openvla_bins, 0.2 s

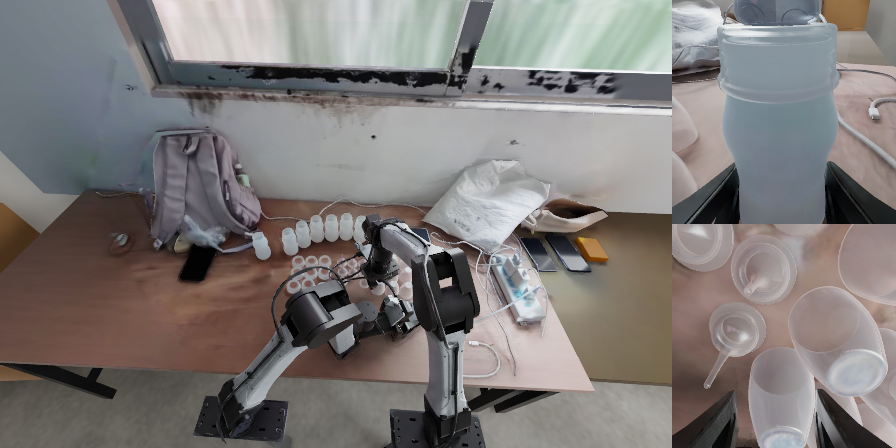R 130 185 862, 1 70 72, 88 -35 32, 48. L 232 260 797, 96 -16 25, 29 71 -65, 49. Camera 799, 0 -68 -74

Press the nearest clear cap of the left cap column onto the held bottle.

126 129 128 129 127 127 110 128 128 128 128 128 128 18
